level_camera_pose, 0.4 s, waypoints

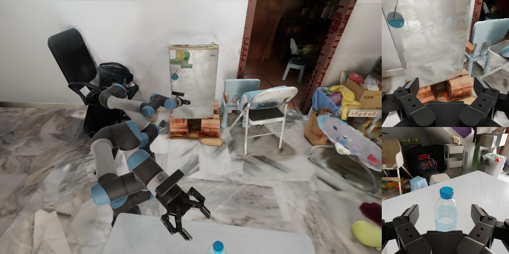R 24 609 295, 71 34 -62, -66 0 -75, 80. L -60 869 1445, 30 40 87, 95 0 -32, 85. Camera 1589, 0 62 78, 100 0 0
R506652324571534438434500425080 L485717611530540587595500468085

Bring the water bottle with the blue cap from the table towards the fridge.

R517656313570534437433500425068 L480715630538540583591500458085
